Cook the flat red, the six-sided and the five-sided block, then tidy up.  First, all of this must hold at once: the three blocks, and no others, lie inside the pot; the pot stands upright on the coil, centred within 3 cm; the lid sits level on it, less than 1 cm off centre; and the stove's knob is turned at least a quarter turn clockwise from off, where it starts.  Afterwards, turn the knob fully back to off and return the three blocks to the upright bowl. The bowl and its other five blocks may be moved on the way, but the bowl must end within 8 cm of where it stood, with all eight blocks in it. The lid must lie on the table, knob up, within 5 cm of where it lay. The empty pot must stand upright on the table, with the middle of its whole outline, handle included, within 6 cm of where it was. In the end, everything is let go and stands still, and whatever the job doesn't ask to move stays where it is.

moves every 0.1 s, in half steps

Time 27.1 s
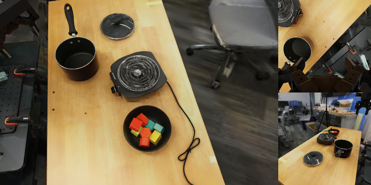C563 R419619348501600501439502421085

R505512504
R520544512500498500500
R533590530500494500500
R540634548500492503500
R532662564500490503500
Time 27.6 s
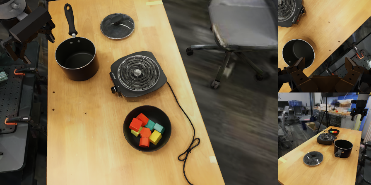C563 R425636353502600501441502419085

R515674575500490503500
R493670579500490503500
R476650574498492504500
R470618559500492503500
R473576536
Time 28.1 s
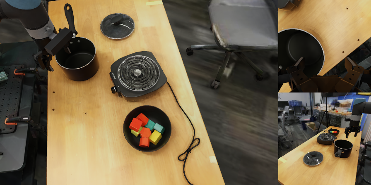C563 R424669369501600500447501415085

R482536516
R491512505
R494504502
R496504501
R497504502
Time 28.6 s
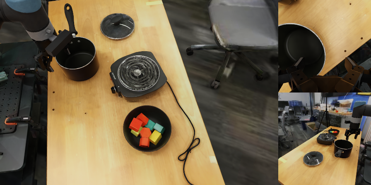C563 R423671370501600501448501415085

hold
hold
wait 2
R502524499
R502566499
R500582500
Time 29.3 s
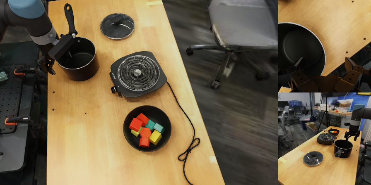C563 R423676370500600501448501415085

R498552501
R500514500
hold
hold
hold
R502498499500500500460
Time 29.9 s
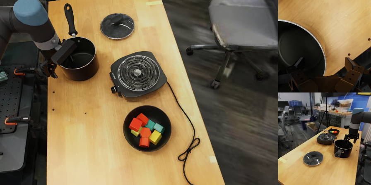C563 R422683370500600501448500415084

R500498500500500500460
R500498500500500500460
R502498499499500498460
R502498499500500500460
R500500500500500500460
